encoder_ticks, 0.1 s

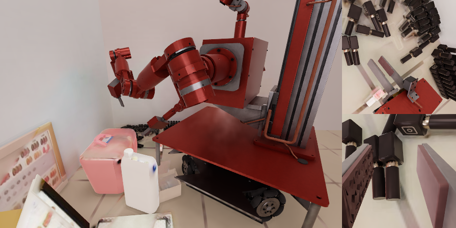R joints -26 106 105 44 -11 -24 14, 552 7 85, 63 42 -65, 13 -89 -44, 29. L joints -152 -108 116 -56 -28 88 -46, 610 80 339, 27 -43 -86, 7 -88 47, 94. Camera -204 735 611, 55 -76 -34, -81 -59 0
1757,3258,3245,2546,1923,1778,2202,29,322,818,3365,1415,1734,3055,1525,94

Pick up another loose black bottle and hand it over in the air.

1687,3278,3232,2441,1898,1814,2184,29,322,818,3365,1415,1734,3055,1525,94
